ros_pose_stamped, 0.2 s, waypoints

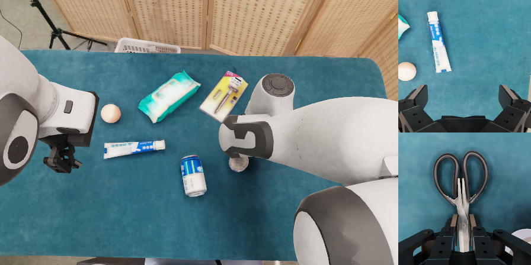R 492 -159 22, 0 0 -100, -99 -11 0, 12. L 334 254 299, 0 -1 -100, -100 -3 0, 85. Camera 173 -10 854, 36 2 -93, 9 -100 1
right_pose: {position: {x: 0.4923, y: -0.1591, z: 0.0218}, orientation: {x: -0.746, y: 0.666, z: 0.000, w: 0.000}}
right_gripper: {position: 0.0119}
left_pose: {position: {x: 0.3337, y: 0.2536, z: 0.2994}, orientation: {x: 0.719, y: -0.695, z: 0.005, w: 0.003}}
left_gripper: {position: 0.0849}

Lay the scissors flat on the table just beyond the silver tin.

right_pose: {position: {x: 0.4927, y: -0.1589, z: 0.0209}, orientation: {x: -0.745, y: 0.667, z: 0.000, w: 0.001}}
right_gripper: {position: 0.0034}
